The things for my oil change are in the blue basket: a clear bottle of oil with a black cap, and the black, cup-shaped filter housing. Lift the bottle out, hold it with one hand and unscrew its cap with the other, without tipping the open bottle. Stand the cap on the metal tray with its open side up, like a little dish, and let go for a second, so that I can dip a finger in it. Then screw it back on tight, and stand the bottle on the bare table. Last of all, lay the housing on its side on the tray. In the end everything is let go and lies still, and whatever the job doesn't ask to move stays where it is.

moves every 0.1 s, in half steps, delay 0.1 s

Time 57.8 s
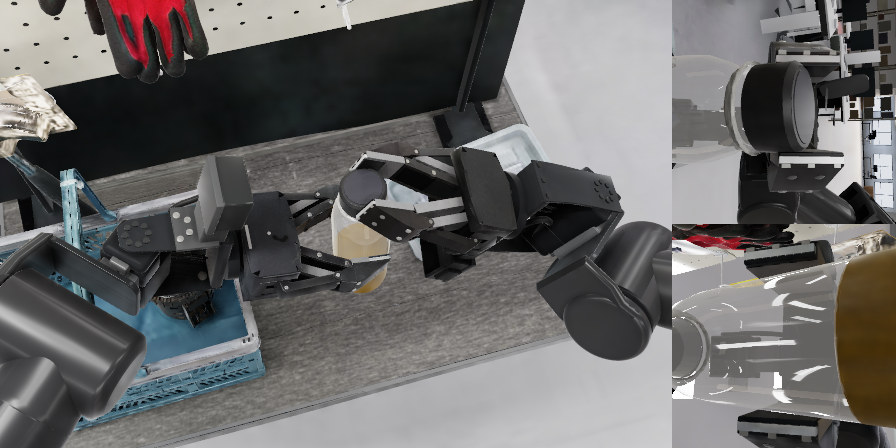C564 R500635322412453489513500401038e608634282 L505661323594524522523502403054e419642232

R499498502500500500464
R499498502500500500464
R499500502500508500490 L500500500500492500490
R501500503500516500490 L499500502500482500490
R503502499500520500490 L503498497499478497490
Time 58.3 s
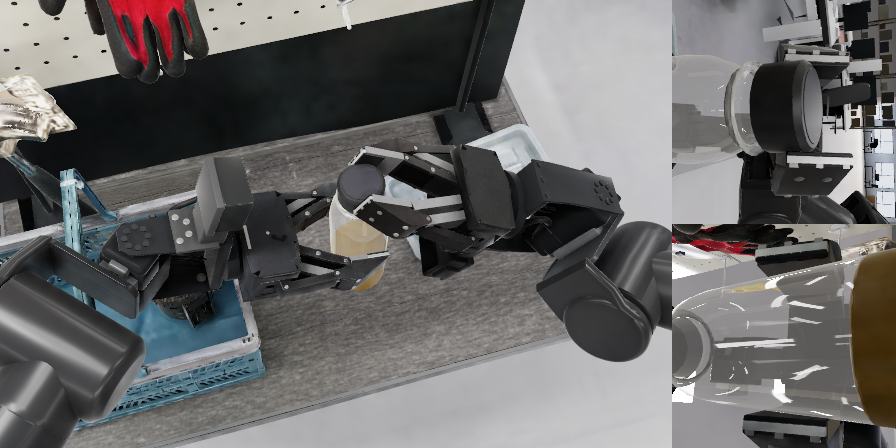C564 R499634322412453492509501400038e609634282 L505661324593524527527502404054e419643231

R502504501498524499490 L503498499499474497490
R504504502498528499490 L500500500500470500490
R506504502498530499490 L500500500500470500490
R506504502497530501490 L500498500500468500490
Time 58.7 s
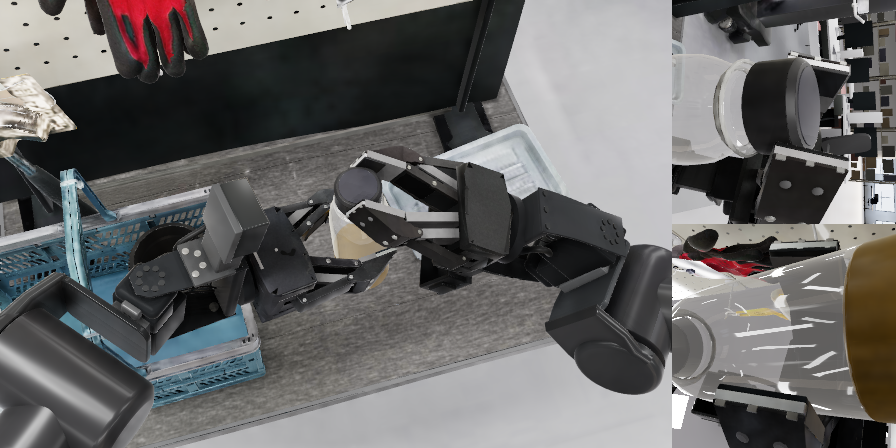C564 R499635322412454507491501400038e611635279 L505661325586524545547502412054e418645224

R507502505499532502490 L498498499500466500490
R507502505499534502490 L499498497501466498490
R506502507497534501490 L498498499501464498490
R506502507497532501490 L501498498499466497490
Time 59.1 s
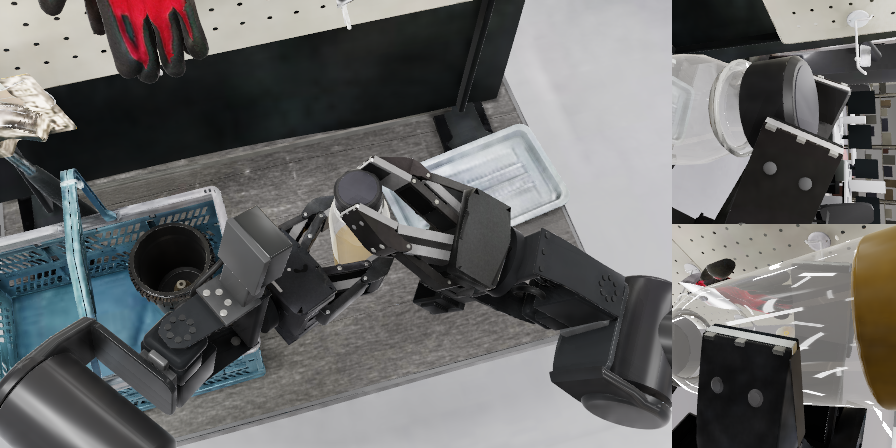C564 R499635322416453527468501405038e613637276 L504662326571524566568502427054e419648217

R506500507498530499490 L503498499499468497490
R504502506498528499490 L501498498500470500490
R503500503497526501490 L503494497501474498490
R503502503497522501490 L505496498501478498490
